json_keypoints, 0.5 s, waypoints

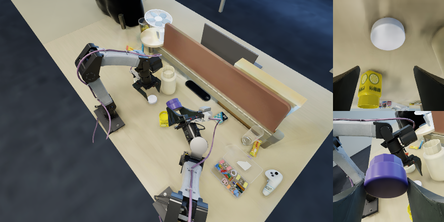R 220 -7 290, 25 92 29, 88 -10 -46, 59. L 262 247 78, 1 -4 -100, 100 9 1, 87. Camera -23 -273 877, 30 41 -86, 79 -61 -1
{"right": {"points": [190.0, -117.7, 255.2, 185.3, -3.2, 308.3, 255.3, -10.8, 271.9]}, "left": {"points": [261.0, 251.9, 198.2, 315.5, 251.8, 78.7, 209.3, 241.9, 77.9]}}

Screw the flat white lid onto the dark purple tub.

{"right": {"points": [189.8, -117.7, 255.3, 203.6, -5.1, 298.9, 237.1, -8.8, 281.4]}, "left": {"points": [263.3, 256.2, 191.2, 314.6, 262.2, 70.4, 208.2, 250.9, 72.1]}}
